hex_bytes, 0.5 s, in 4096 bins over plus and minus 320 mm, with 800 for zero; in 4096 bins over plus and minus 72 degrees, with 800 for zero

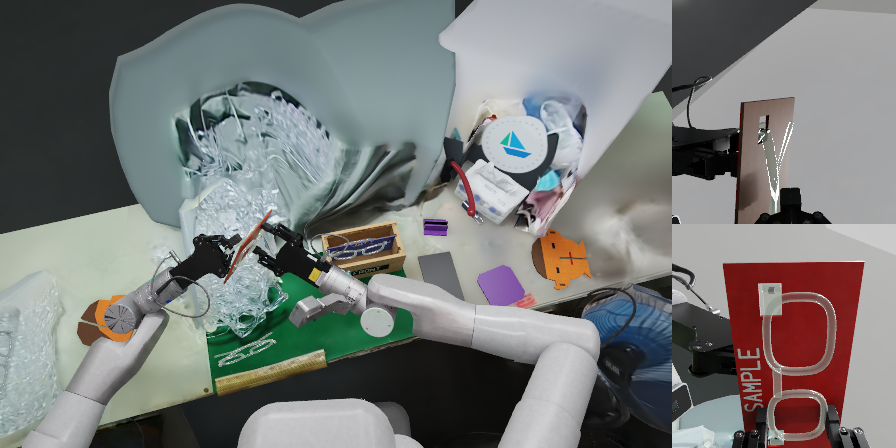R -140 805 362, -86 -19 48, 46 -71 53, 46. L -189 787 354, 83 -37 42, -56 -47 68, 0. Camera 1133, -1 90 44, 100 1 0

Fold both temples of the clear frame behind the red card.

7FF7FE7FF800800800FE87EB7E580D800800800FFF
